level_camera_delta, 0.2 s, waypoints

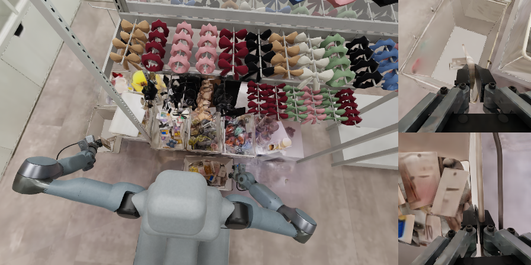R 257 1414 173, -17 96 21, 98 18 -6, 3. L -671 1220 382, -21 76 62, 95 0 31, 9. Camera 1412, 2 94 34, 100 -2 0

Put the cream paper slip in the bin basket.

R496501500500500501497 L458498551500494500491
